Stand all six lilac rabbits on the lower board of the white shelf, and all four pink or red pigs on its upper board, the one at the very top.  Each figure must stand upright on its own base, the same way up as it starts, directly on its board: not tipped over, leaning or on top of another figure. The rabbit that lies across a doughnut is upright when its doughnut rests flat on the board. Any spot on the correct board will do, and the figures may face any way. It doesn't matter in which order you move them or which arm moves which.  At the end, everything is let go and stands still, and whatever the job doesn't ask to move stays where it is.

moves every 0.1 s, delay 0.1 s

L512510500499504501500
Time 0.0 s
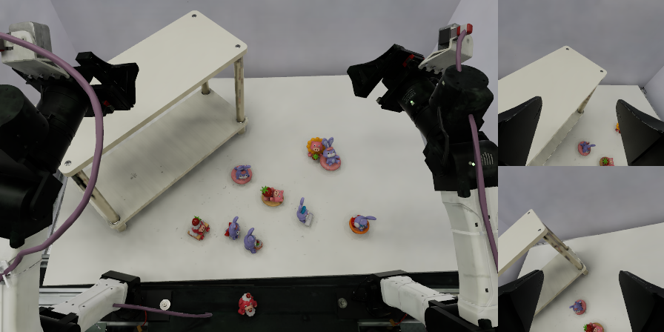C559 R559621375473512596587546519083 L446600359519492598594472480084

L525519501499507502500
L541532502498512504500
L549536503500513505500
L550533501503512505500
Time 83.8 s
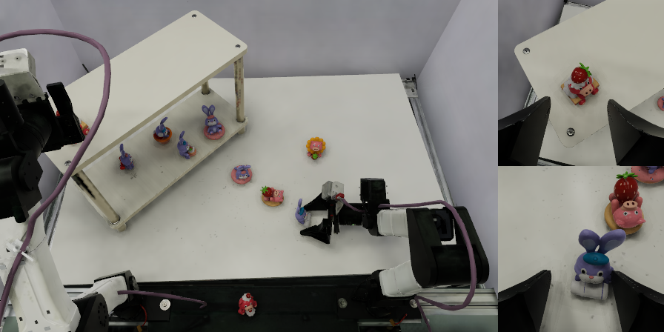C559 R537728345405527515517506598066 L414628351479542588597499524064

R498495512506504500500
R498497506505502500500
R498499503503501499500
hold
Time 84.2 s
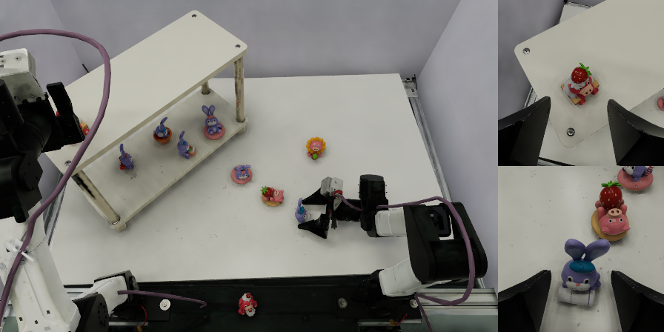C559 R537726349405526519520502598066 L414628351479542588597499524064

hold
hold
R500500500502500500460
R500499500501500500460
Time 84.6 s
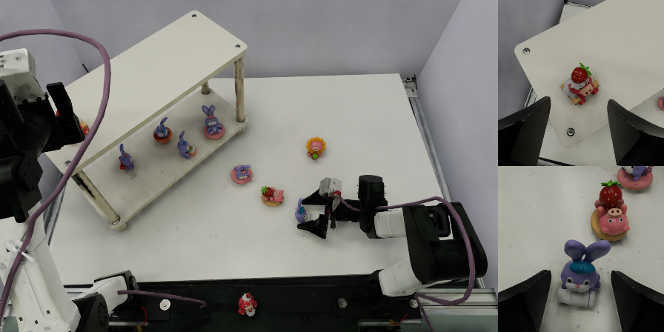C559 R537727349406527520521501598061 L414628351479542588597499524064

R500499500501500500460
R500499500500500500462
R500499500501500500462
R500499500500500500462
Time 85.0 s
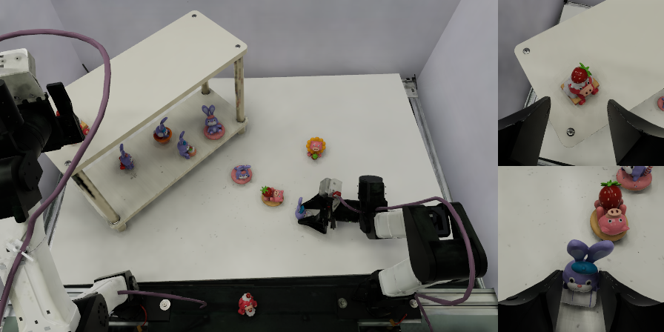C559 R537727349406527520521500598038 L414628351479542588597499524064

R500489500
R501478499
R501461499
R502448501
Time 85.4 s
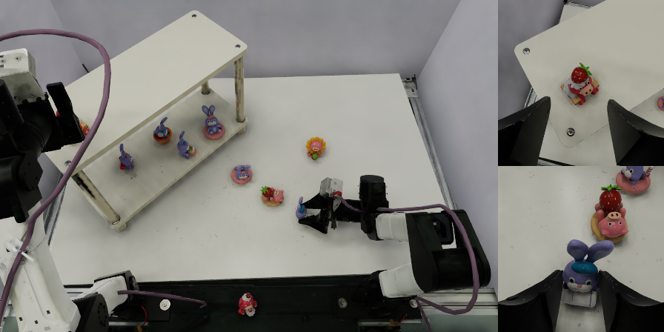C559 R537724348406527521521499598038 L414628351479542588597499524064

R501444502
R501447499495499500490
R501469495493499500490
R501486494492499500490
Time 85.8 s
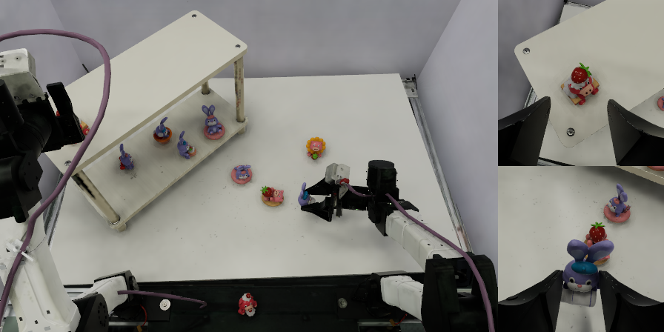C559 R537706350406525522521494598038 L414628351479542588597499524064

R501498495494499500490
R501498497496499500490
R500496501
R500494502
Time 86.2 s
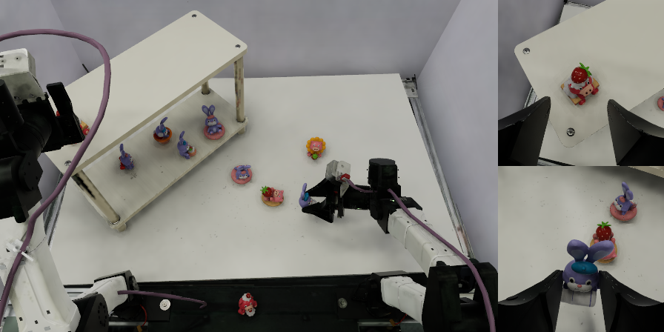C559 R537706348406527520521501598038 L414628351479542588597499524064

R500493504
R500494504
R500497502
hold
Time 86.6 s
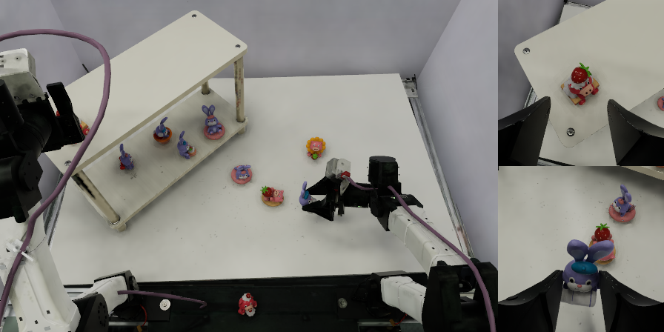C559 R537704349406527520521500598038 L414628351479542588597499524064

hold
hold
hold
hold
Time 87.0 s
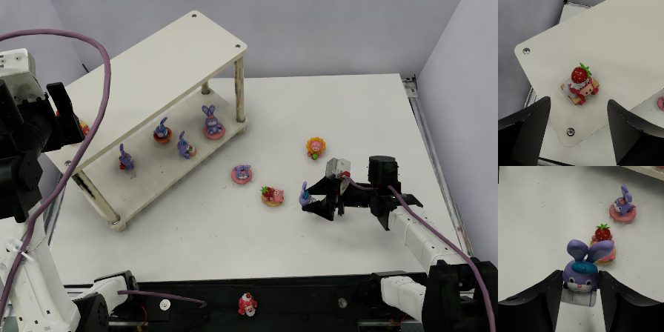C559 R537704349406527519520501598038 L414628351479542588597499524064

hold
R485498506500498500490
R469496512500496499490
R447492518500494498490
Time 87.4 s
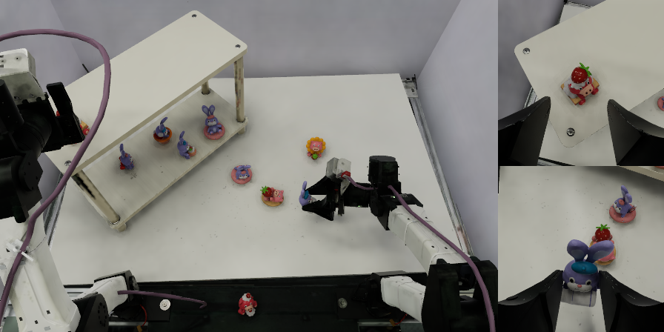C559 R534704349405527517518502598038 L414628351479542588597499524064

R433488524501496497490
R428485526503501498490
R427484525503505499490
R426485521503509500490
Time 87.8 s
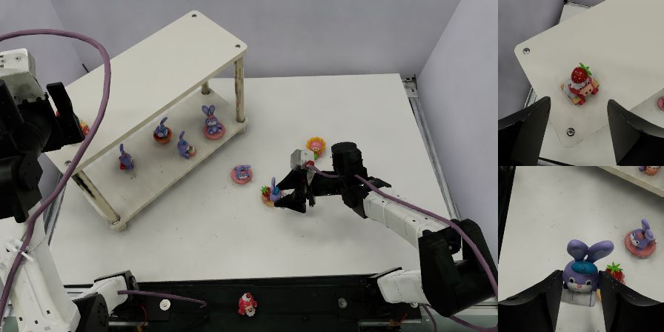C559 R515703351405529505506503600038 L414628351479542588597499524064

R424484519503511502490
R423484515504513503490
R423484513504514503490
R423484510504516504490
